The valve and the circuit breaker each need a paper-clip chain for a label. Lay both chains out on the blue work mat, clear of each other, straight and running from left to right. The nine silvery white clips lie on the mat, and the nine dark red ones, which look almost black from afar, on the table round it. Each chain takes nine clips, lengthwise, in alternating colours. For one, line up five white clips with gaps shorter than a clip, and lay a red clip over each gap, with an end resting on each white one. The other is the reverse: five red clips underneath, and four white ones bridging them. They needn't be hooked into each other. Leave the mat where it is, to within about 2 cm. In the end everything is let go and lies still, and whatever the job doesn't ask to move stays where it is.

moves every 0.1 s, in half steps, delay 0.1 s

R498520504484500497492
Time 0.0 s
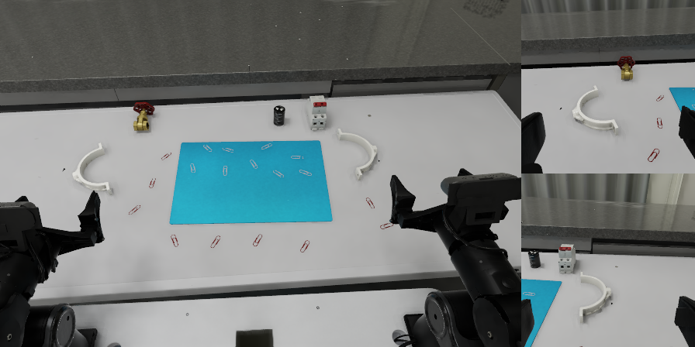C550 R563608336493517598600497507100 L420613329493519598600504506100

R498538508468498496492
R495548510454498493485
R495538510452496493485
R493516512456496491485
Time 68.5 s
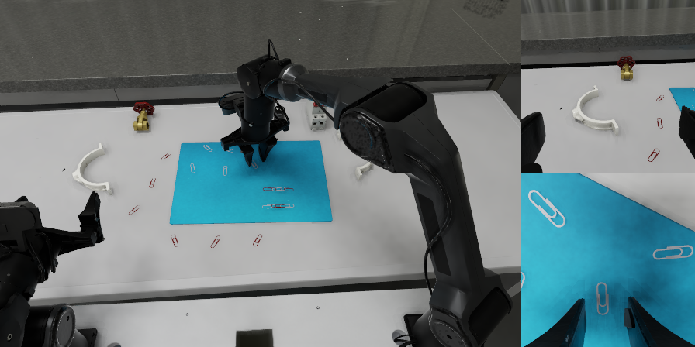C550 R495646379497600501591502542026 L420613329493519598600504506100

R498496502
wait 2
R498516500
R498534498500498502500
R498540496
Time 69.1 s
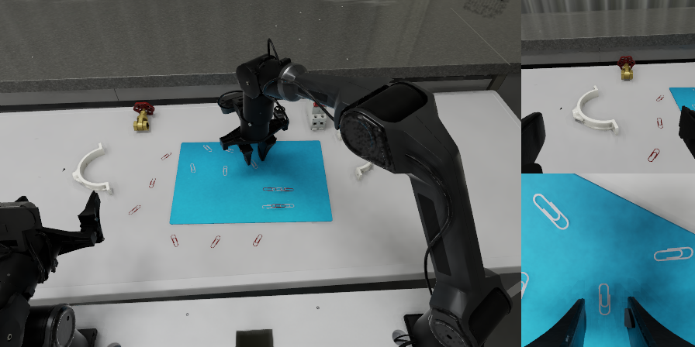C550 R494646380496600503591502542026 L420613329493519598600504506100

R502542492
R502532492
R502528492
R502524492
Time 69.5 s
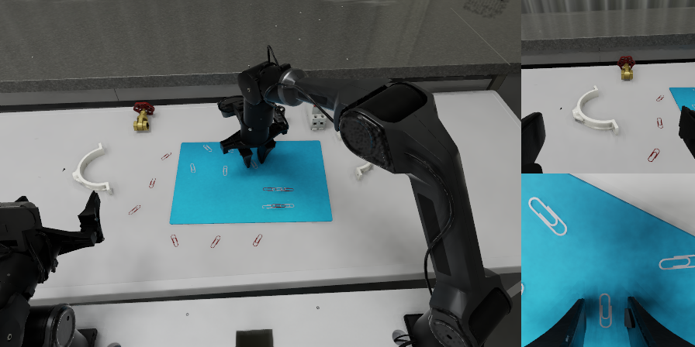C550 R494649380495600504590503543026 L420613329493519598600504506100

R504522492
R505520490496498498492
R503520490496498498492
R502520492496498498486
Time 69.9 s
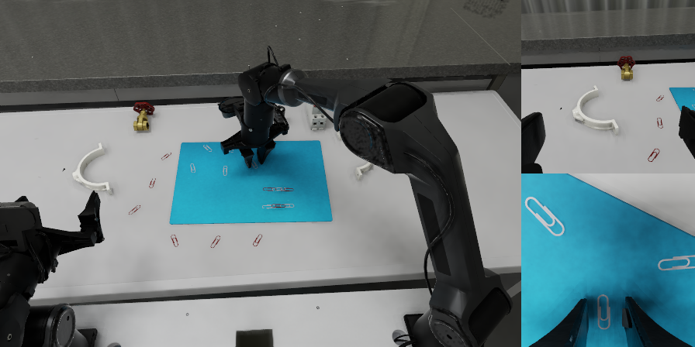C550 R495649380496600504590502543021 L420613329493519598600504506100

R500518492496498498488
R497516490496498500490
R491516487496498500493
R491516487496498500495
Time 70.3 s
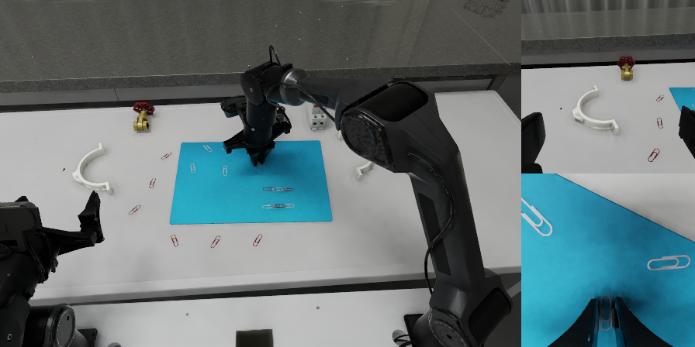C550 R496649381497600505591501543009 L420613329493519598600504506100

R491516487496498500495
R491490487
R491464487
R491460457496484500492
R492460433496470498492
R496468440498472500492
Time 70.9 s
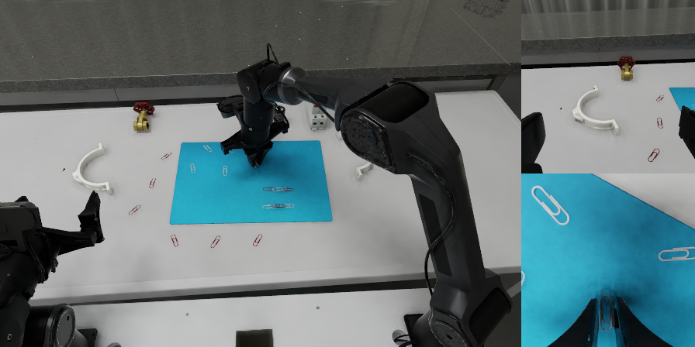C550 R495647377497600503588501547009 L420613329493519598600504506100

R496476438500466500492
R496484434500462500492
R496488432502454500492
R492492431502452500492
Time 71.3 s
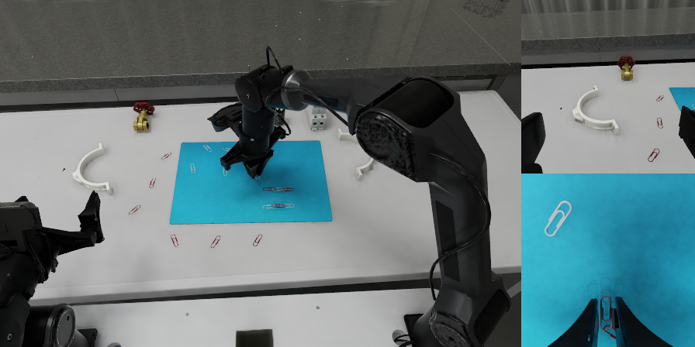C550 R495644366498600501577501564009 L420613329493519598600504506100

R492496439502450502492
R493498449500454502492
R496498466500468502492
R498500472500470502492
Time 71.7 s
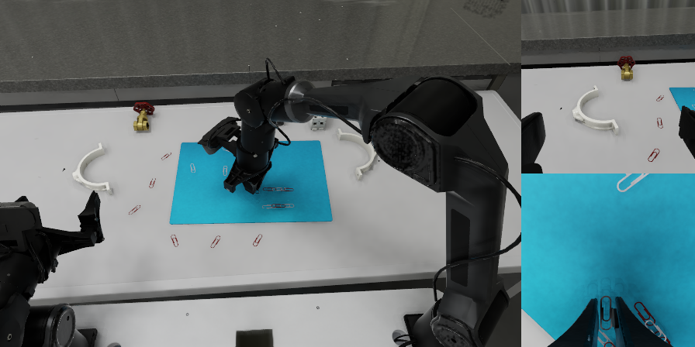C550 R494644357497600501557501582009 L420613329493519598600504506100

R498504474500470500492
R497504476500470500492
R497506480500468500492
R497506482498468502492
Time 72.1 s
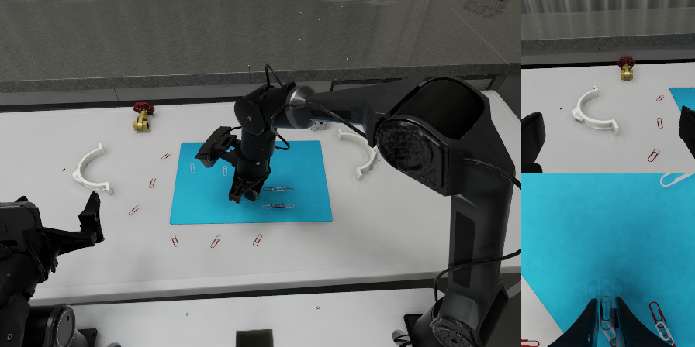C550 R494645353497600501544501590009 L420613329493519598600504506100

R497506484498470502492
R497506484498464500492
R499508486500458500492
R499508490500454500492
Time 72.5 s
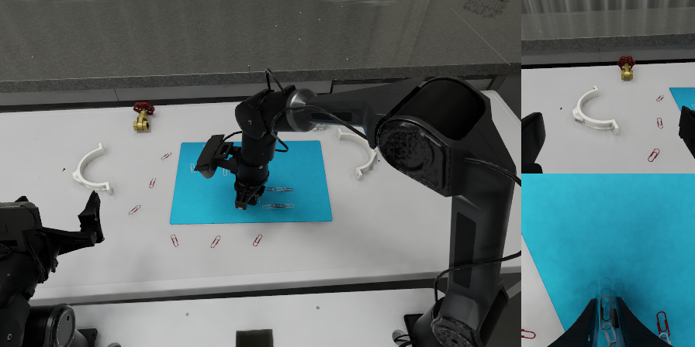C550 R493646351496600500524501597009 L420613329493519598600504506100

R498508492498452500492
R500506494498468500492
R500504494496484500492
R500504494496496500492
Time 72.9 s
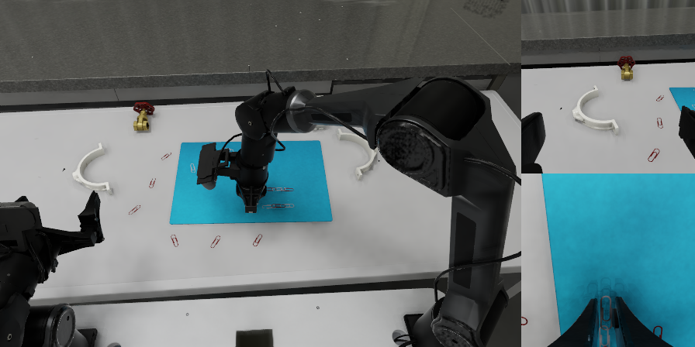C550 R493646350495600500501500600009 L420613329493519598600504506100

R500504496
R500506496
R500506496
R502504496
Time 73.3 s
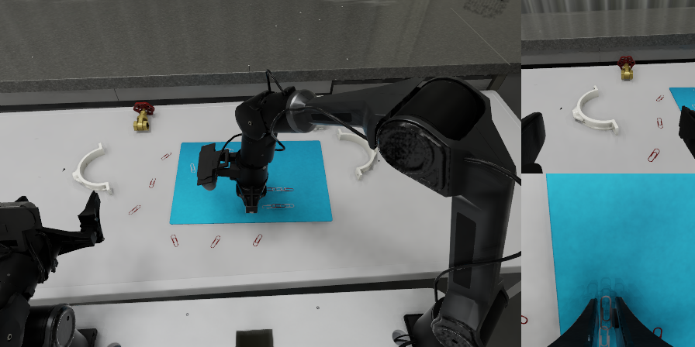C550 R493646350495600500499500600009 L420613329493519598600504506100

R502504498
R502504498
R502502500
hold
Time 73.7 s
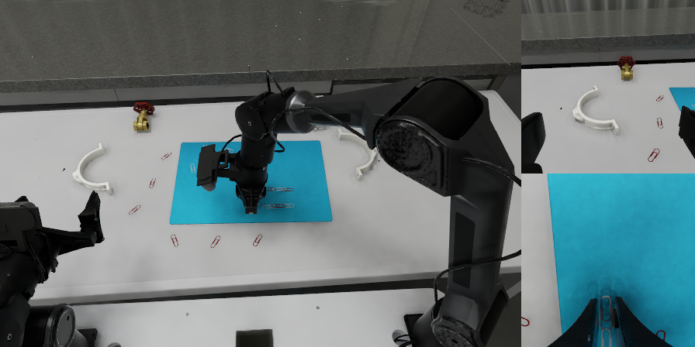C550 R493647350495600499499501600009 L420613329493519598600504506100

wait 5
R500506498
R496512500
R494516500
R492514500
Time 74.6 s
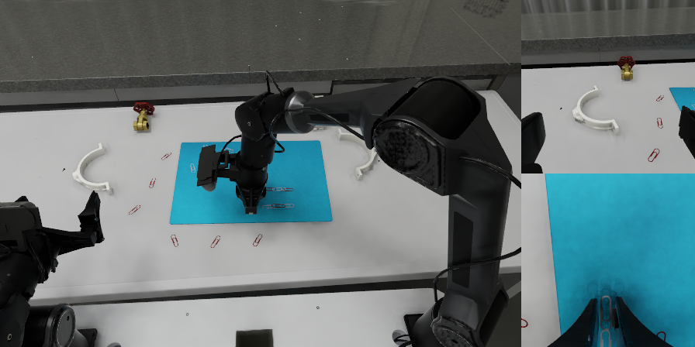C550 R493648350496600498499502600009 L420613329493519598600504506100

R494508500
R494502502
R494500502
R492500502
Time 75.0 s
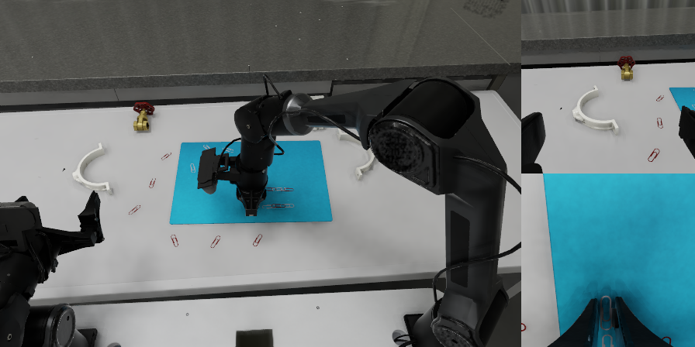C550 R493649349497600497499502600009 L420613329493519598600504506100

R492500502
R494500502
hold
hold
